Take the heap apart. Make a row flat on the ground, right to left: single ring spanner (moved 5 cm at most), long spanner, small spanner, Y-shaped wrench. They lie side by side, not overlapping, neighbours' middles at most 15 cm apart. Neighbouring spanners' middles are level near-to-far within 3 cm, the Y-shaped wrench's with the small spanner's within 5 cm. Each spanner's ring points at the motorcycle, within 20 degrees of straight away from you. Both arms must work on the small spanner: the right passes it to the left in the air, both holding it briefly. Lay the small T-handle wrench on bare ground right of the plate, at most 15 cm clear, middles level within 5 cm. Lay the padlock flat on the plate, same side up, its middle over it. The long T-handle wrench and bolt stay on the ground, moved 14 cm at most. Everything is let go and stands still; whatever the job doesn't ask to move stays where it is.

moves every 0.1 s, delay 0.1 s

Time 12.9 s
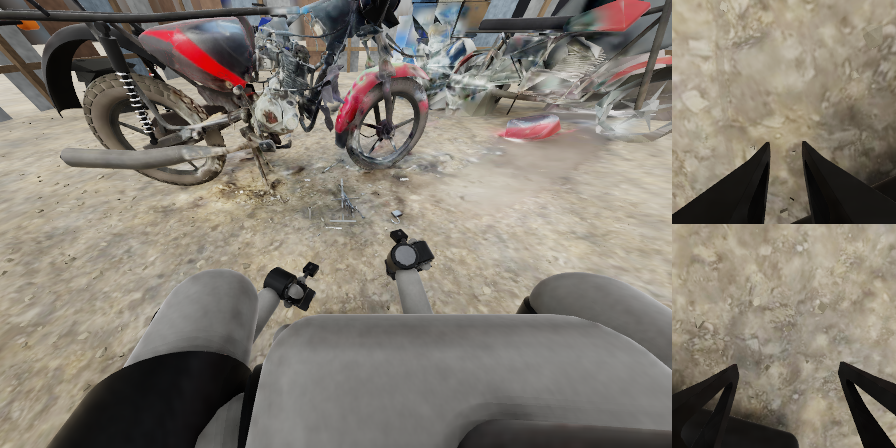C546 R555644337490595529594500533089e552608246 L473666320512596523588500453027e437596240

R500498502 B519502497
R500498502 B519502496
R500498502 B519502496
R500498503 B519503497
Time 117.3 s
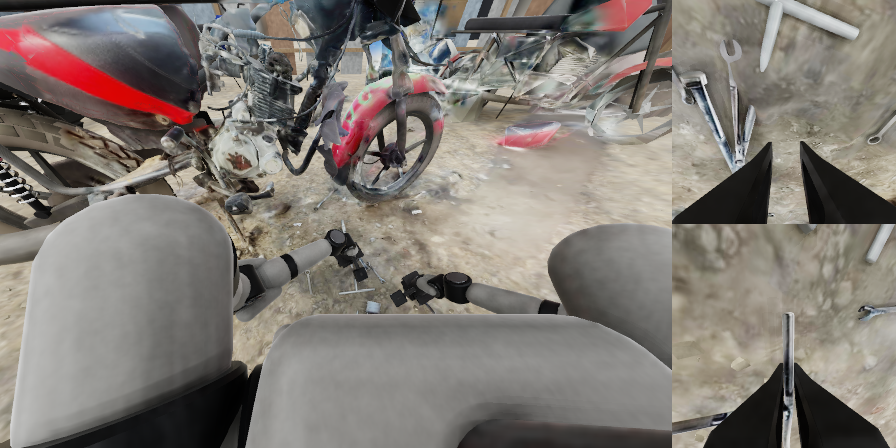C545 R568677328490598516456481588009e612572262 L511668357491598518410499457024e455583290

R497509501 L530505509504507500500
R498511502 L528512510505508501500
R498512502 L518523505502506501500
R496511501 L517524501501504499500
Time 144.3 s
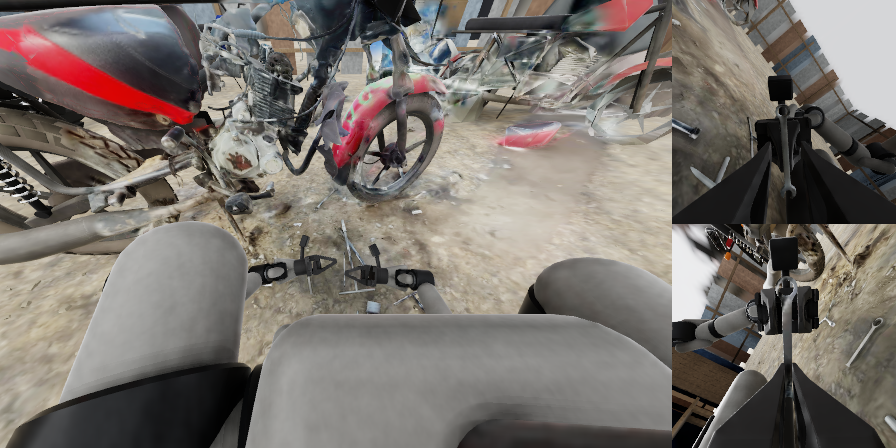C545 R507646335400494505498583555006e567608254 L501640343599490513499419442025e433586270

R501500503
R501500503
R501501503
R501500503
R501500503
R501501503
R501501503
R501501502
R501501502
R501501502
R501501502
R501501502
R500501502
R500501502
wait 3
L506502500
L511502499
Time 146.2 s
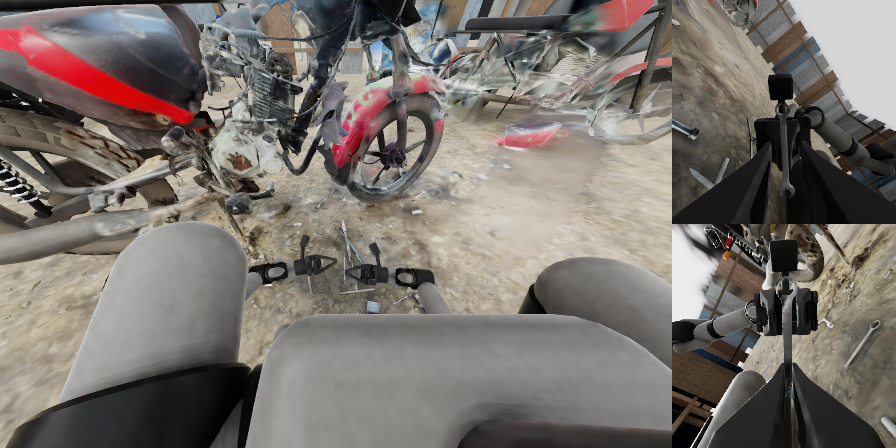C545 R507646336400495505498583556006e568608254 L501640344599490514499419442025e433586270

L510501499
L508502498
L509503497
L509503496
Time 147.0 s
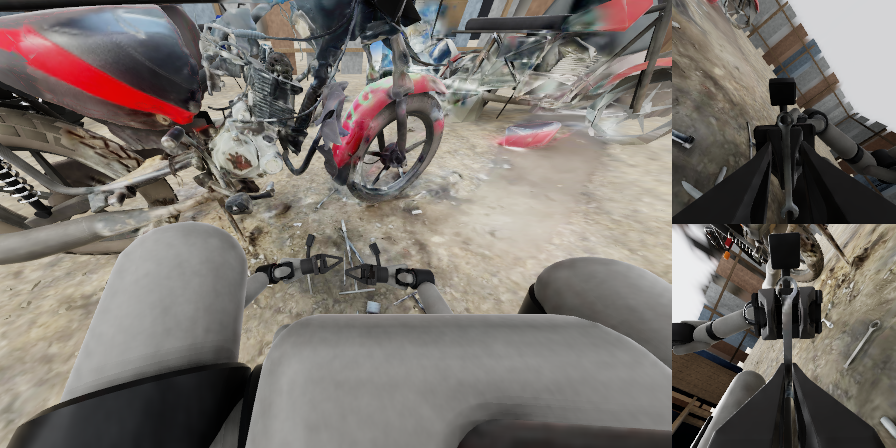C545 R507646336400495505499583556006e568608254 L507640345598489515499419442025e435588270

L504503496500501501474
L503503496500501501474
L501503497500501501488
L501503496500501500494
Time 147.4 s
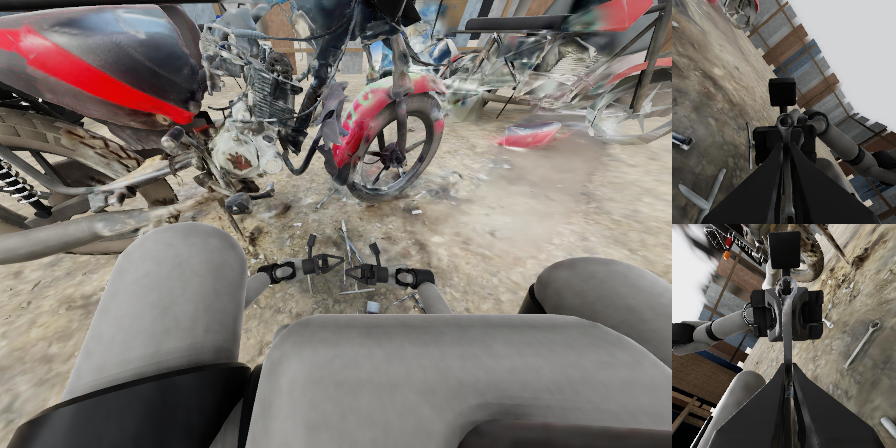C545 R507646336400495505499583556006e568608254 L507640345598489515500418442006e436588270

L501503496500501500494
L501503496500501500494
L501503496
L501503496
L501503497
L501503497
L501503497
L502502497
L502502497
L502502497
L501502497
L502502497
L502502497
L501502497
L501502497
L501502497
L501503497
L501503497
L501502497
L502501497
R500501500500500500521 L501502497
R500501500500500500521 L501503497
R500501500500500500516 L501502498
hold
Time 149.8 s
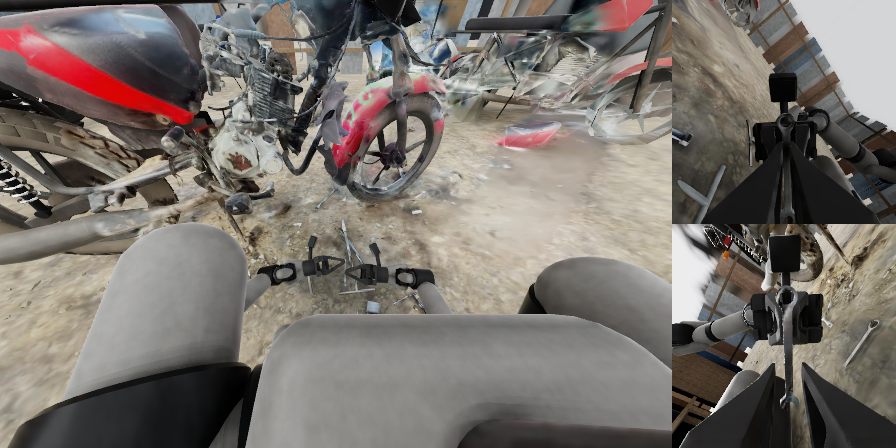C545 R507646336400495505499583556024e568608254 L508641343598490514500418442006e436588270

L500498502
L500497502
L499498502
R510501499 L499499502
R520502498
R532503497 L488501500
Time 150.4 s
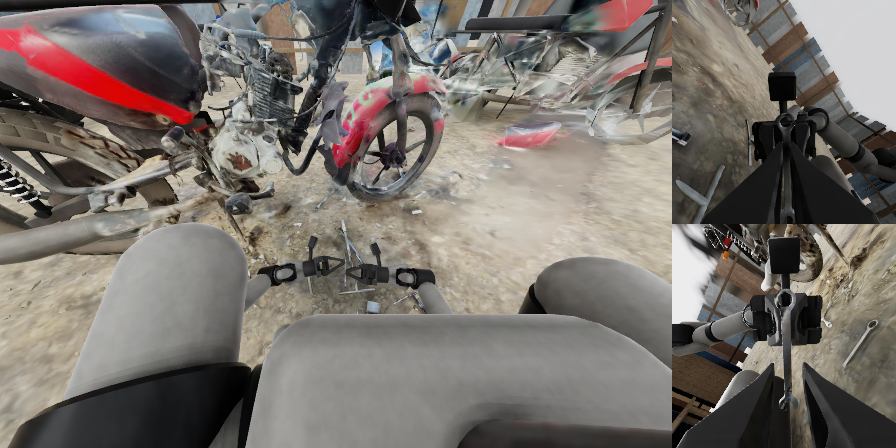C545 R509646336400495506499583556025e569608254 L508641343598489514500418443006e436588270

R537502497 L477502498
R524501498e524494501 L479504500
R519502498e523493502 L477508501498498507495
R520503497 L476510500497497512495
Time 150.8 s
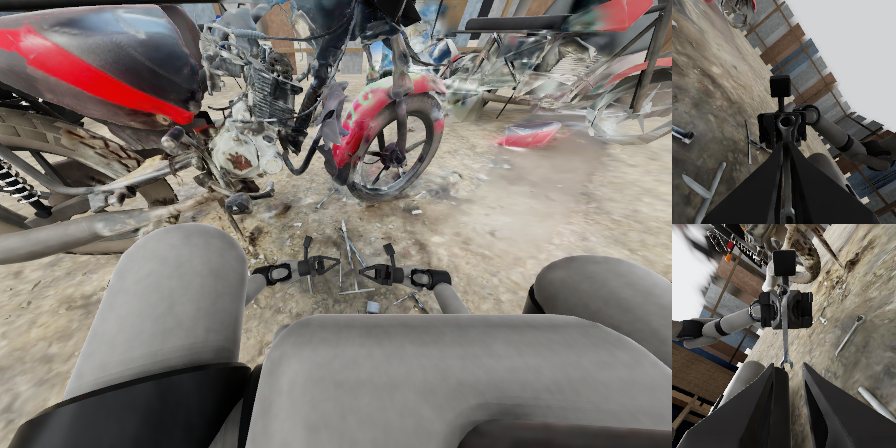C545 R520646335400494506499583556025e575606254 L503641343598489514499418442006e434587269

R516504497 L471513502495495517495
R507502498 L471513503494494519495
Re510496502 L472513502494494520495
Re512495502 L472512503495494519495
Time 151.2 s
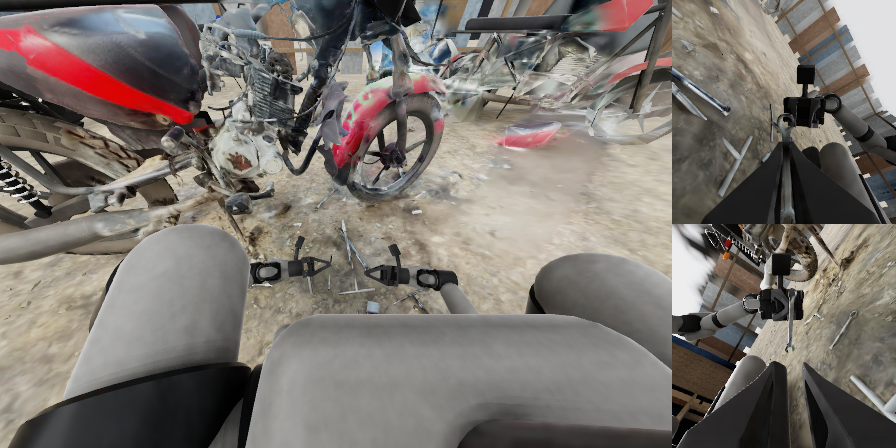C545 R525646335400494506499583556025e580604255 L493646343597515521524417449006e427581267

R502503499 L471512504495494519495
R503503500 L472513503494495519495
R501502500 L472511503495495519495
R501502500 L472510504495494520495
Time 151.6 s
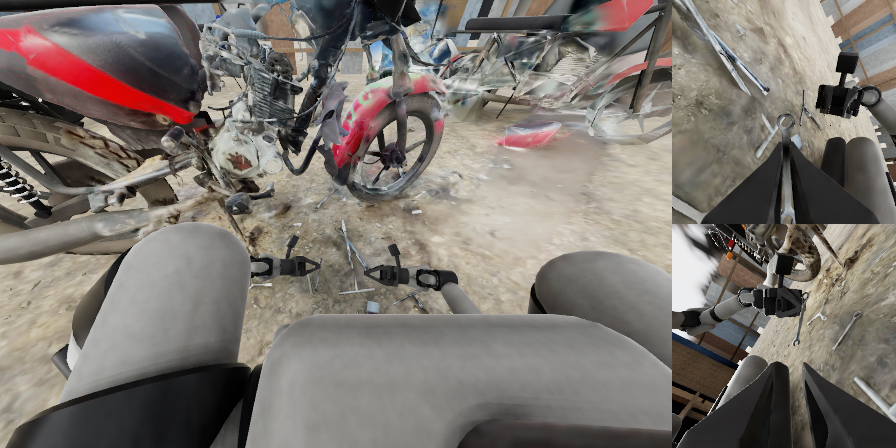C545 R525647335400495505499583556025e582603256 L484651344589538525545422456006e422576266

Re508497502 L472511504495494520495
Re509496502 L472511503495495519495
R501502499 L472511503495495519495
R501502499 L472510503494494519495
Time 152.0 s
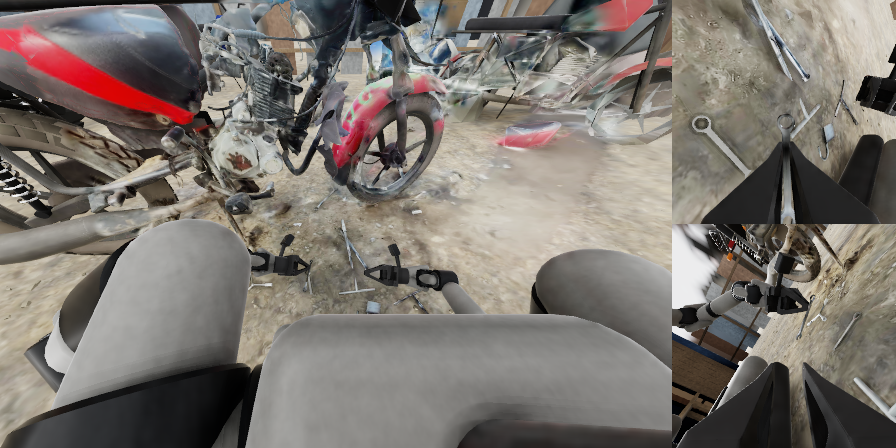C545 R525646335400495506499583556025e583602256 L473656345573562527568435465006e419571267

R500502499 L473510503495494518495
R500502499 L474509504495495518495
R499502499 L476509503495495518495
R499501499e507497501 L476508504495495517495
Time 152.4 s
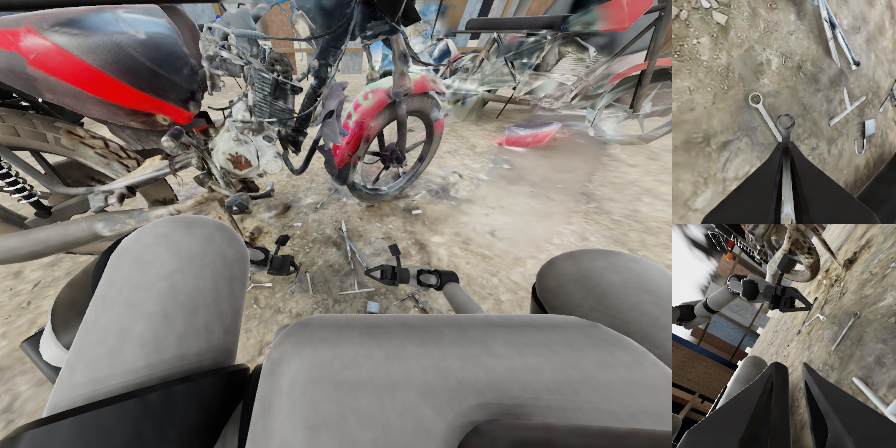C545 R525647335400495506499583556025e584602256 L462660346552581526585454475006e419569269

R499501499e508496502 L479509503496495515495
R501502499 L479509502496495515495
R502503499 L481509502496496514495
R500502499 L483508503496496513495
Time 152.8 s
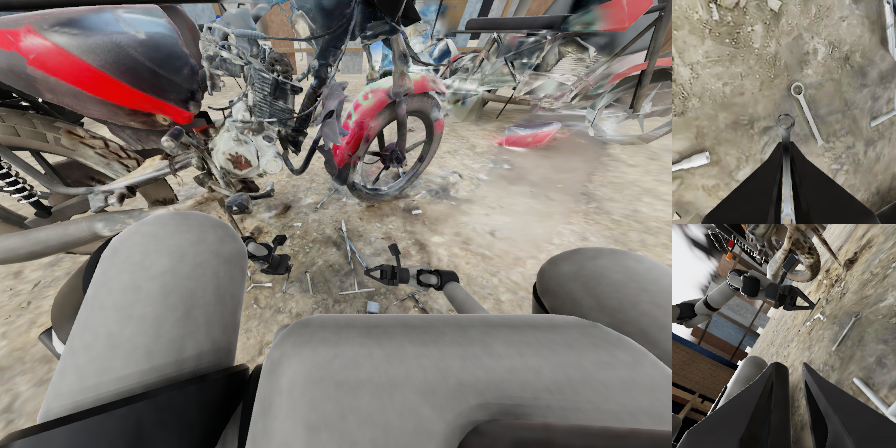C545 R525646335400495506499582557025e585601257 L453664347532592524594472483006e421570271

R500502499 L485507503496496513494
R500502499 L486507502496496513494
R500502498 L488508502497497512494
R500502499 L490508502497497511494
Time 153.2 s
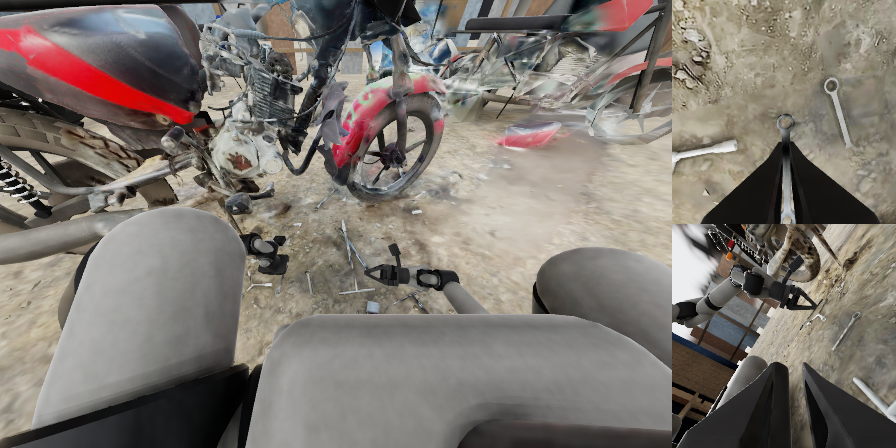C545 R525646335400495506499582557025e586601257 L447667348514597520599488489006e424573274

R500502499 L489510501498498509494
R500502499e506497502 L490511502499498507494
R499502499e506497502 L489516502499499505494
R501502499 L490520502
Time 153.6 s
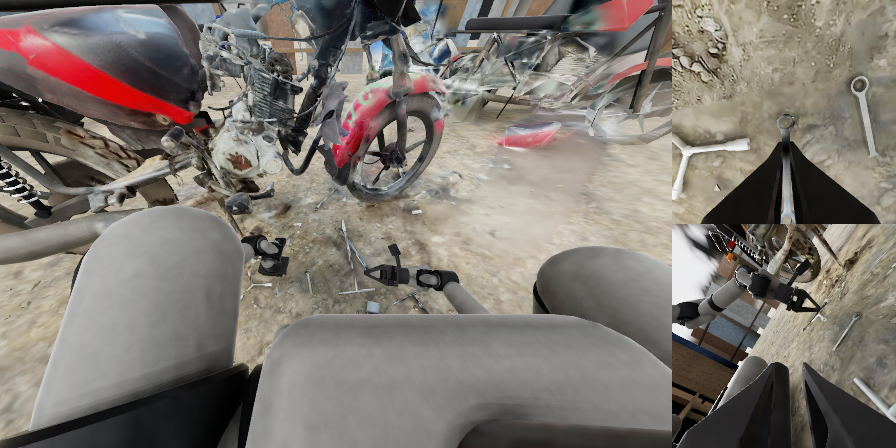C545 R525646335400495505499583556025e586600258 L443672347502598517600500492006e429576277

R501502500 L496520502
L499518504
L501515504
L501514503
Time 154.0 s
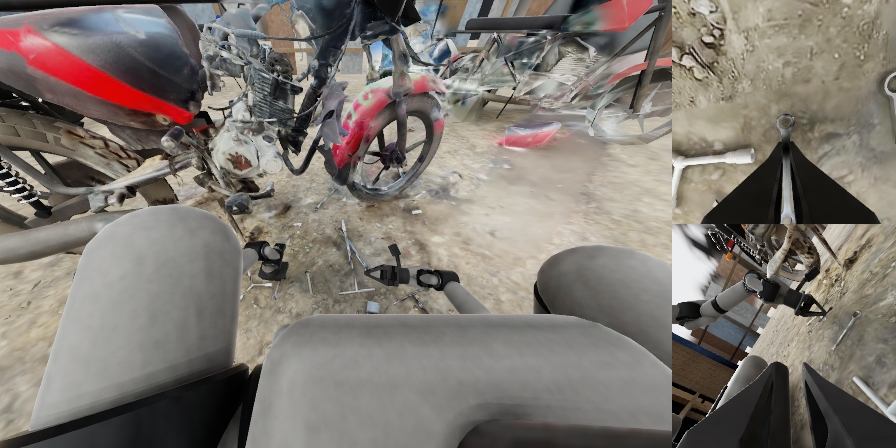C545 R525647335400495506499583556025e587600258 L442679347502599516600500492006e432578279

L500511504
L500510503
L500506503
L500505503
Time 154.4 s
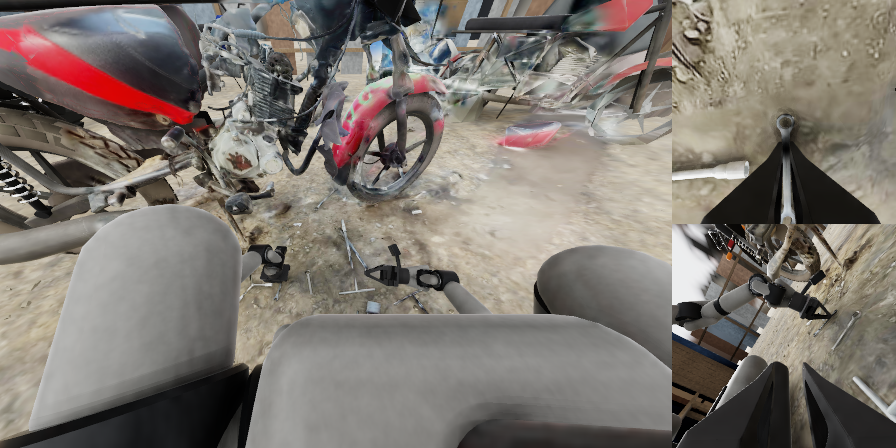C545 R525647335400495506499583556025e587600258 L442684347502599516600500492006e435580280

Re505498501 L499502503501499500516
Re505498501 L499501503501499500516
L499500503501499500514
R502501500 L499500503
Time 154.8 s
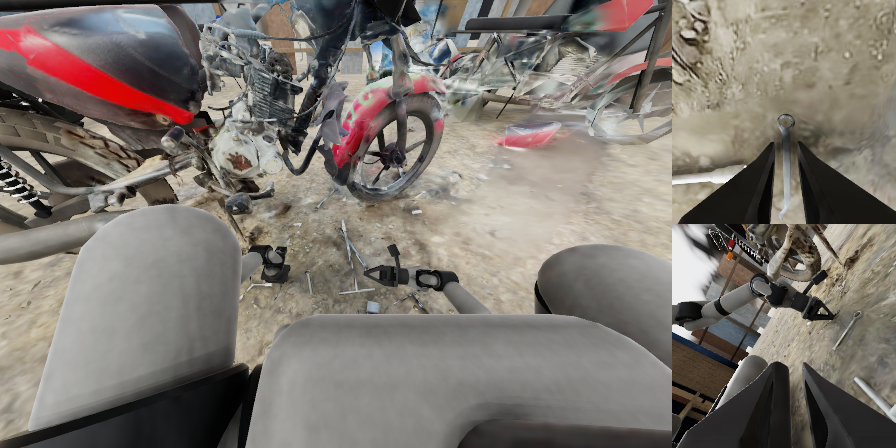C545 R525647335400495505499583556025e588599258 L442684348502599517600500492021e436581280

R502501500 L498500503
L498500502
L498500502
L498487503
L498474503
L498467501
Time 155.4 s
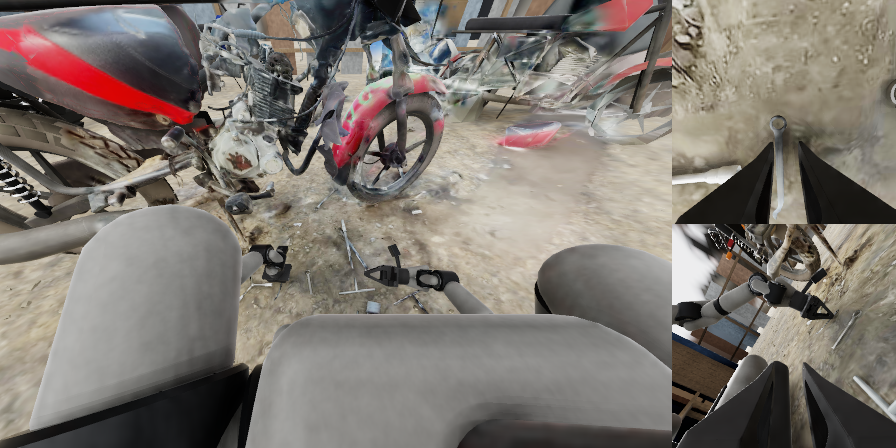C545 R525647335400495505499583556025e588599258 L445682348504598518600498492021e435580280

L492471498
L493475498
L495480498
L495488498
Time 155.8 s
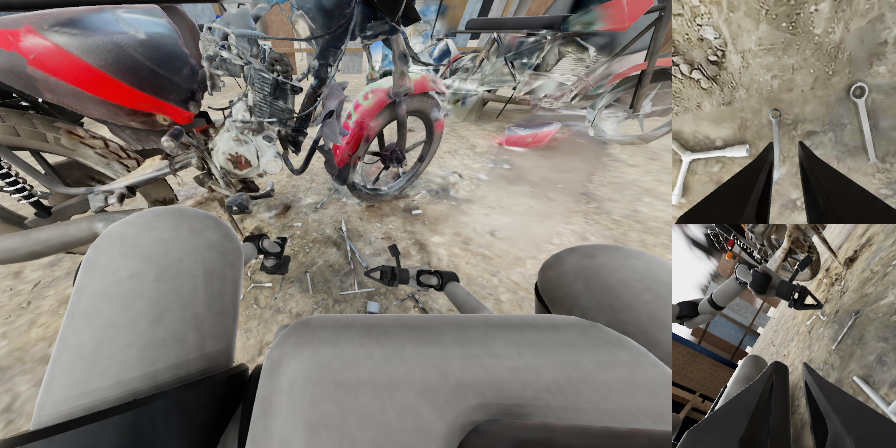C545 R525647335400495505499583556025e588599258 L445670349503598518600498492021e429577277

L496491497e498508491
L497491497e511536478
R499498500e504499500 L499491496
R496493501e505502500 L513498492498501497500e509524487
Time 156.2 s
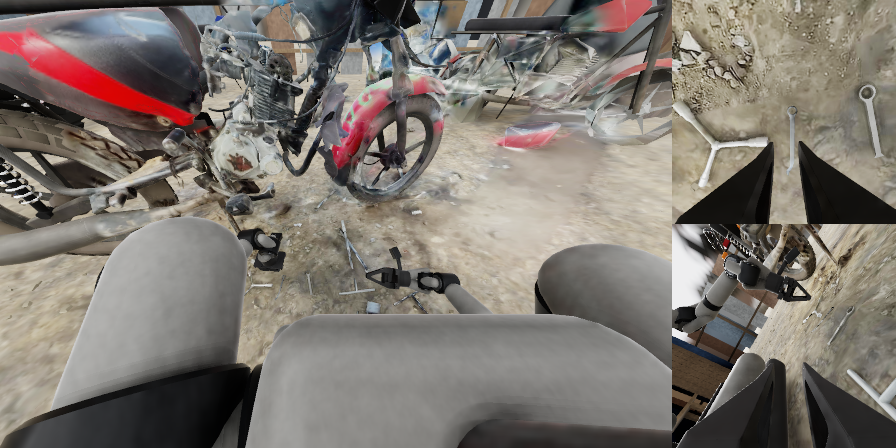C545 R526649334400496507501583556025e588599259 L441665350500598519600502493021e430582272

R497498500 L509501493
R500504499 L500496498
R499503499 L500492500
R499502499 L499494501e508512495
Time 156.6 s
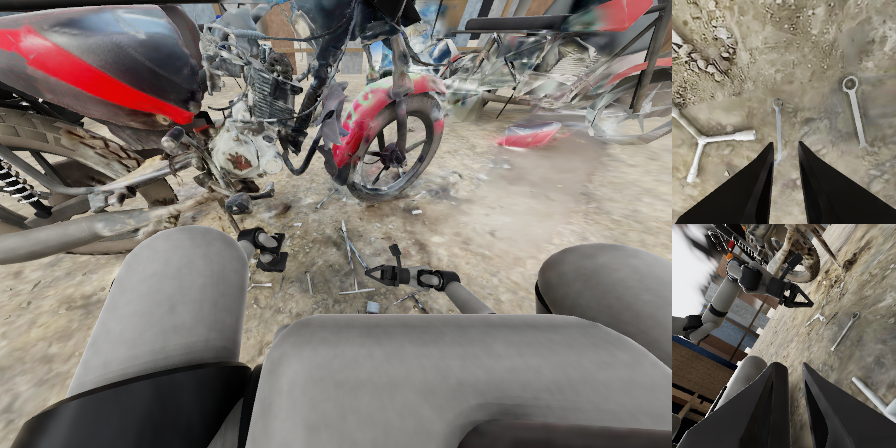C545 R525647335400495506499582557025e589598259 L444663348503598517600499492021e432587269

R498501499 Le507510496
R498501499 L503504497
R499502499 L502503498
R499502499
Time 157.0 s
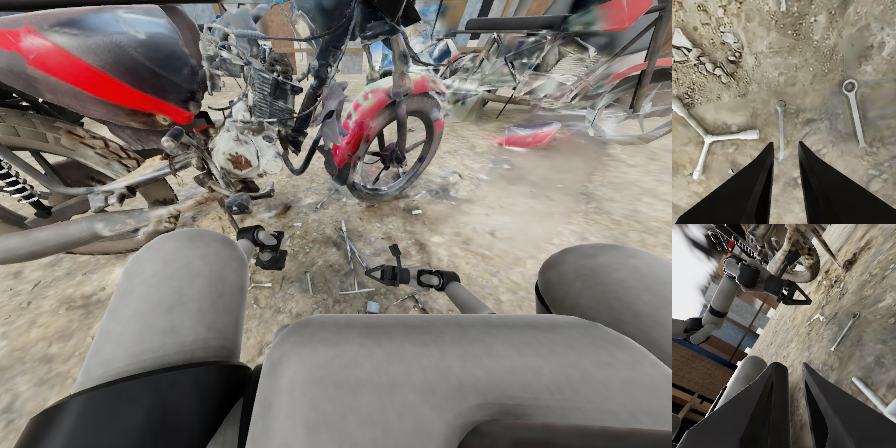C545 R525647335400495506499582557025e589598259 L444662349502598518600500493021e434589268

R498501499
R498502499
R499502499
R499502499
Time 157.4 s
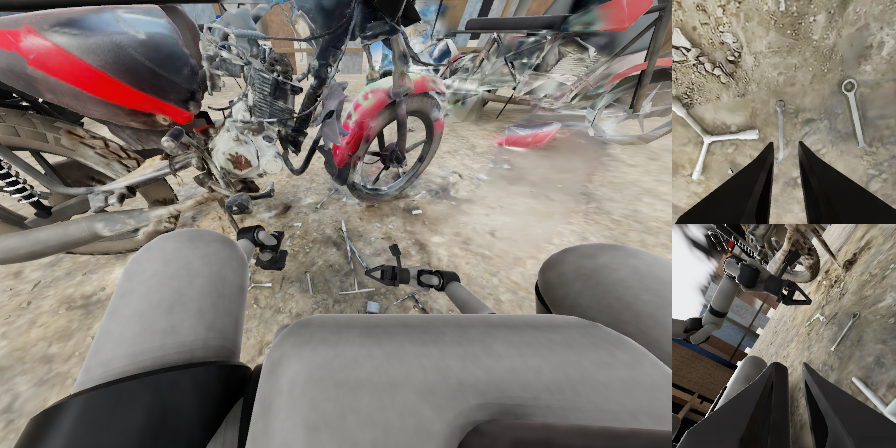C545 R525647335400495506499582557025e589598259 L444662349502598518600499492021e434589268

R499502499
R499502499
R498501499
R498501499
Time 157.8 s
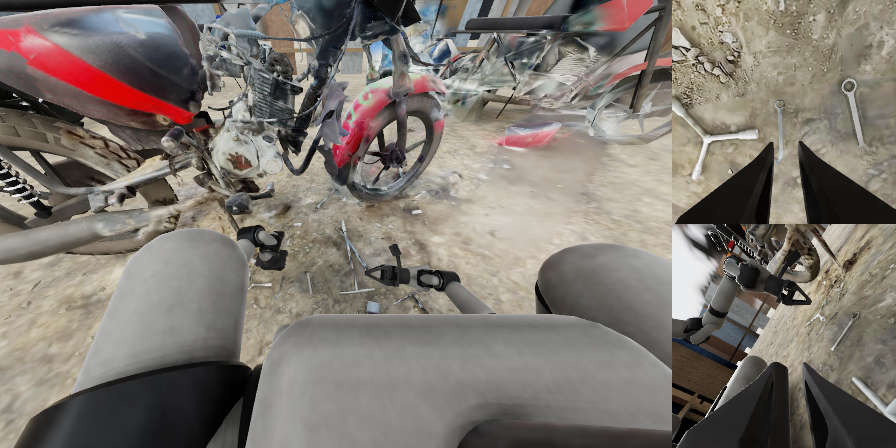C545 R525647335400495506499582557025e589598259 L444662349502598518600499492021e434589268

hold
R499502499
R499502499
hold
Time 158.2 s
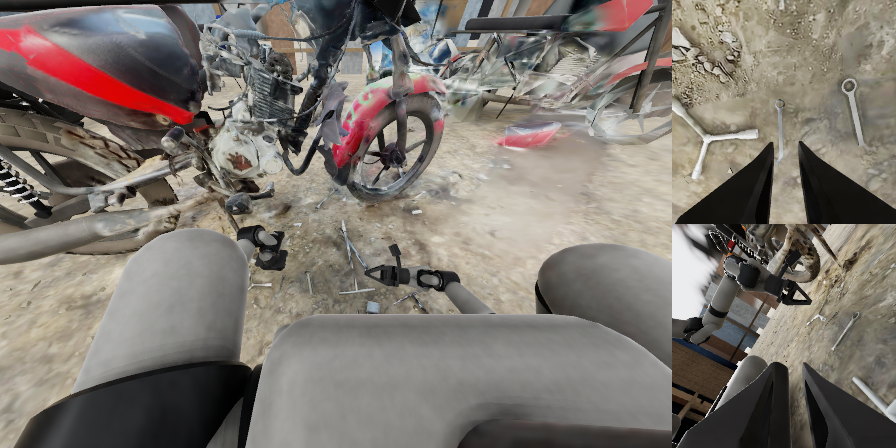C545 R525647335400495506499582557025e589598259 L444662348502598517600499492021e434589268

hold
hold
hold
hold
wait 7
done
